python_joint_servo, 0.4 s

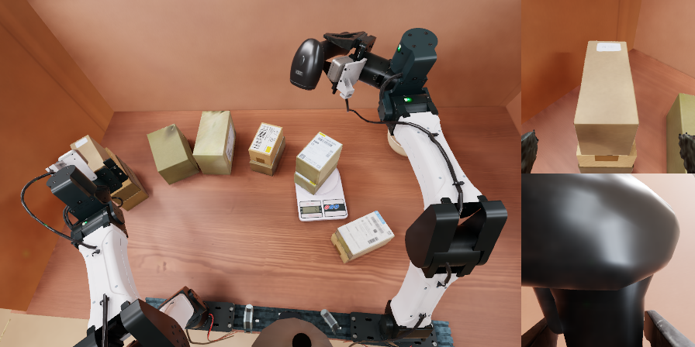R joints 6 114 109 11 -52 -68, 533 -65 437, 53 84 7, 20 -21 96, 55. L joints 40 68 51 -4 -1 -1, 298 515 275, 69 62 -37, 67 -74 0, 91. Camera -3 3 822, 49 12 -86, 7 -99 -9
right.servo_j([0.107, 1.982, 1.898, 0.198, -0.907, -1.184])
right.gripper.move(0.055)
left.servo_j([0.706, 1.183, 0.886, -0.078, -0.016, -0.010])
left.gripper.move(0.091)

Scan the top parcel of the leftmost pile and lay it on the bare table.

right.gripper.move(0.015)
left.servo_j([0.710, 1.236, 0.920, -0.057, -0.004, -0.002])
